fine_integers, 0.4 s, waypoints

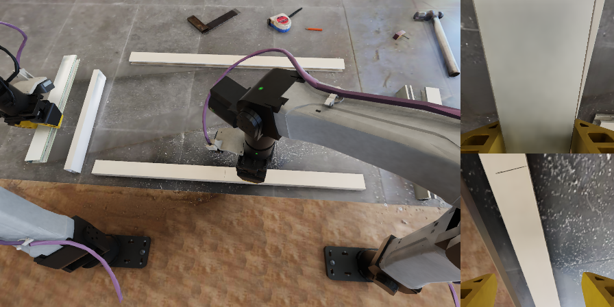R 218 -38 93, -1 0 -100, 98 -21 -1, 60. L 301 513 97, -5 -2 -100, 9 -100 2, 40. Camera 51 1 566, 37 4 -93, 5 -100 -3
21771,-3772,9340,-24397,-19761,116,5985,30063,51330,9738,31196,1419,-756,4015

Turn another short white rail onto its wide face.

24016,-12325,9990,-26941,-16022,137,6006,30702,42492,10836,31329,1323,-213,1953
